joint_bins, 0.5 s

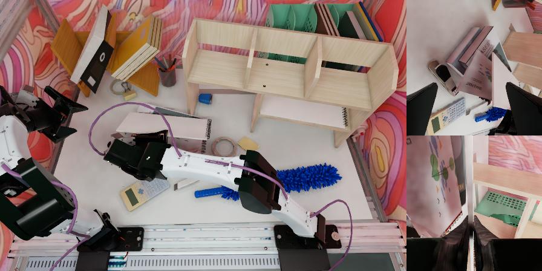R joints 74 134 121 -45 56 -32, 294 142 173, 88 5 -47, 48 -8 88, 5. L joints 38 86 72 -45 41 -18, 332 414 207, 71 -27 -65, 40 -60 70, 93. Camera -112 14 849, 50 0 -86, -1 -100 -1

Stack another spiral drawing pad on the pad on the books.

128 136 129 140 129 126 0 128 128 128 128 128 128 255
